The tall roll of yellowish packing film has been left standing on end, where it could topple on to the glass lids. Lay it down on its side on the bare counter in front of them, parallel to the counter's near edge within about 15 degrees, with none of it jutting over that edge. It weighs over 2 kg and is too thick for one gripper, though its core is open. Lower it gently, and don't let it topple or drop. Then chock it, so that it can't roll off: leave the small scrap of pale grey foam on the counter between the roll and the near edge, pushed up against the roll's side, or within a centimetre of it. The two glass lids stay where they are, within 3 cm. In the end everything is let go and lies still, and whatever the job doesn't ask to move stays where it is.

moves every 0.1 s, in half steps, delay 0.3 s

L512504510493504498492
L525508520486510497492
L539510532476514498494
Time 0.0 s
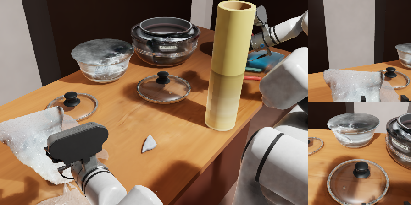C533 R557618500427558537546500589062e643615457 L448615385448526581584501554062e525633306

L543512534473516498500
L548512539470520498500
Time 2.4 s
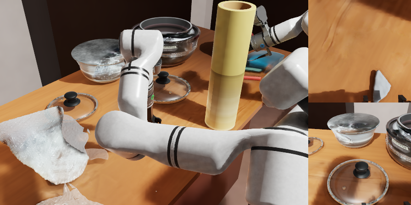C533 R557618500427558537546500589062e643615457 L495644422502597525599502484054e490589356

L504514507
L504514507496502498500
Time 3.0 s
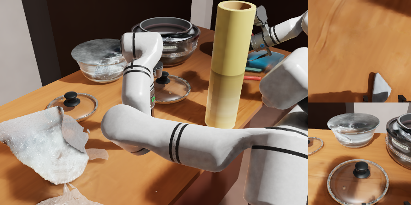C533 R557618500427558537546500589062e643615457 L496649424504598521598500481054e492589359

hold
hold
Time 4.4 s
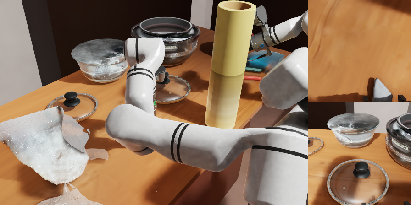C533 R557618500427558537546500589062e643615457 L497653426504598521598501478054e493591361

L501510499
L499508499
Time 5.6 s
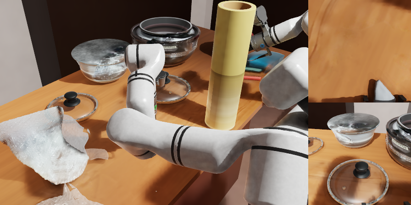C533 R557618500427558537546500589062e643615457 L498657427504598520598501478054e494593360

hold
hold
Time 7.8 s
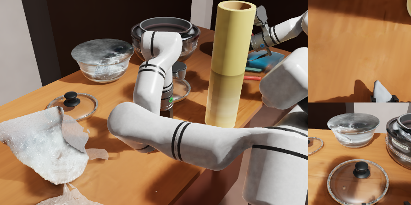C533 R557618500427558537546500589062e643615457 L514648423509598519590500457030e495591363

L558504489500522500490e504496507
L547510491500518500490e501496504
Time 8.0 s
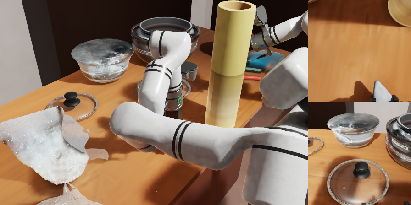C533 R557618500427558537546500589062e643615457 L519648422510598518587500451030e496592364

L537512495501514501490
L536516494500514500490
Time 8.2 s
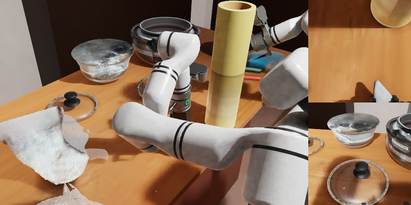C533 R557618500427558537546500589062e643615457 L526649420512598517582500443030e496592364

L531514495500512500490
L524510496500508500490
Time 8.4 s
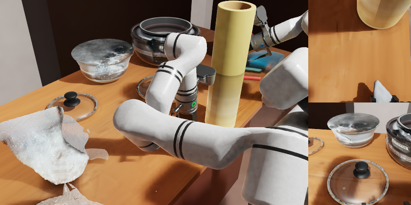C533 R557618500427558537546500589062e643615457 L529650419512598516580500439030e497592365

L514506498
L507508502501502499490
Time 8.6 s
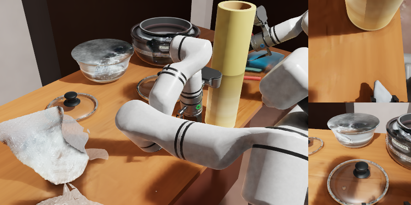C533 R557618500427558537546500589062e643615457 L533651419513598516577500436030e498593366

L504512502
L504516499500502500490
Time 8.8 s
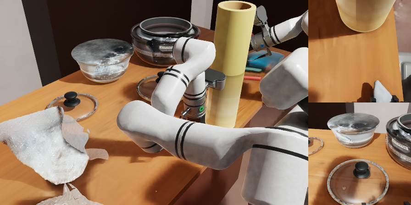C533 R557618500427558537546500589062e643615457 L534652418513598515576500434030e498594366

L506516500
L506516500
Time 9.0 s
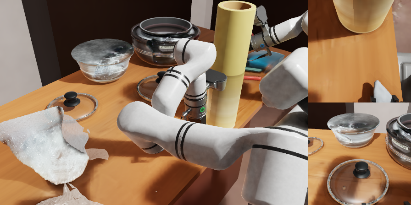C533 R557618500427558537546500589062e643615457 L535653418514598516575500434030e498594366

L506512500
L503506500
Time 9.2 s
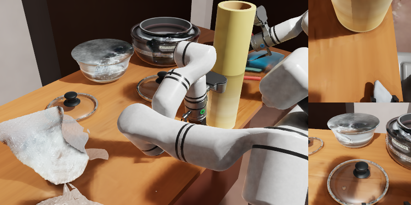C533 R557618500427558537546500589062e643615457 L535655418514598515575500434030e498595365

hold
hold
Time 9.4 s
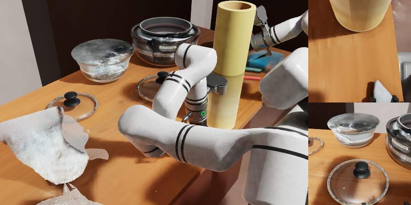C533 R557618500427558537546500589062e643615457 L536656418514598515575500433030e498596365

hold
L500500503500502500516
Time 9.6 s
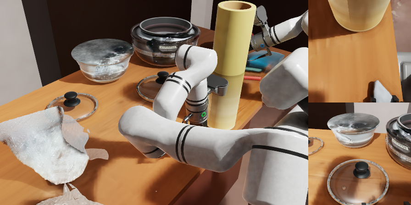C533 R557618500427558537546500589062e643615457 L536656418514598515575500433030e499596365

L500500500500502500516
L500500500500500500512
hold
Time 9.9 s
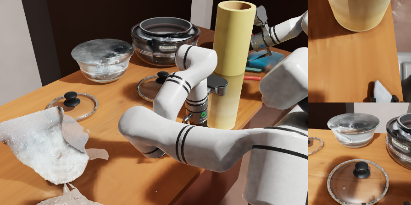C533 R557618500427558537546500589062e643615457 L536656418514598515574500433033e499596365

hold
hold
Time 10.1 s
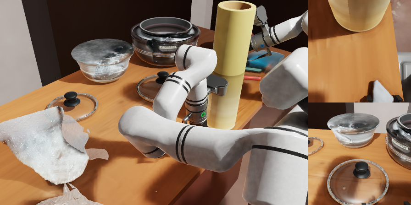C533 R557618500427558537546500589062e643615457 L536656418514598515574500433044e499596365

hold
L500474500503498500500
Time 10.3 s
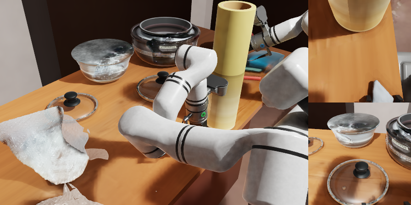C533 R557618500427558537546500589062e643615457 L536656418514598515574500433044e498596365

L501448501504496499500
L501416504507492499500
L503398503507490499500
L506388506510490499500
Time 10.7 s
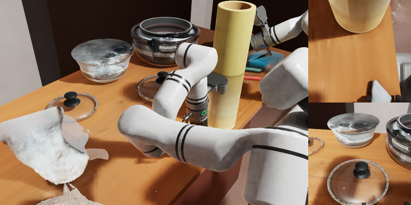C533 R557618500427558537546500589062e643615457 L536651418515597517575500434044e498594366

L507386507510486499500e491410505
L510386510510486499500e494402500
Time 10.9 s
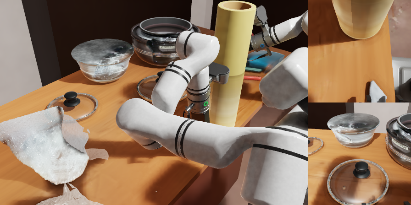C533 R557618500427558537546500589062e643615457 L537641418515597520578500438044e498588367

L509384516513484499500
L515384516514482498500
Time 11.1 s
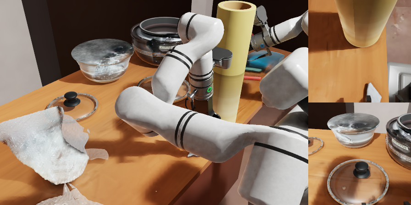C533 R557618500427558537546500589062e643615457 L538630419516596523581501442044e497580368

L518388513514484498500
L521386513514484498500e519404488
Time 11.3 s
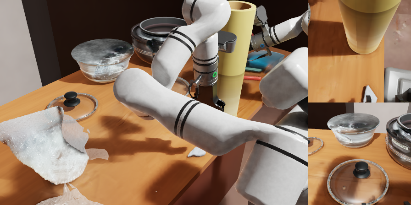C533 R557618500427558537546500589062e643615457 L540618420515595528585502447044e497572368

L524386513514482498500e523400481
L526382519517478498500
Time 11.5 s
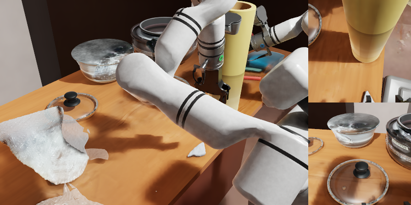C533 R557618500427558537546500589062e643615457 L542607422515593533588503453044e499563368

L529384519516480496500
L533388518516480496500
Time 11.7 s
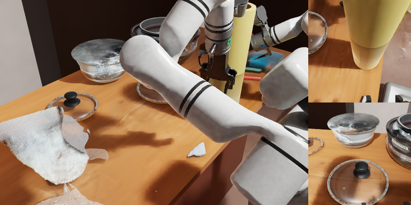C533 R557618500427558537546500589062e643615457 L544596423514591538591503459044e501554367

L535388519517478495500e556420480
L540392525517480495500e566422479
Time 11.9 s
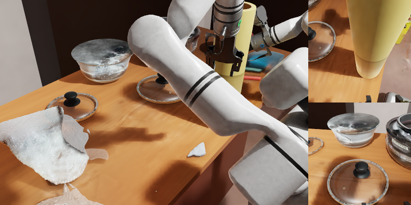C533 R557618500427558537546500589062e643615457 L547585425512589544594504466044e505546366

L546390528517478495500
L557400537517478495500
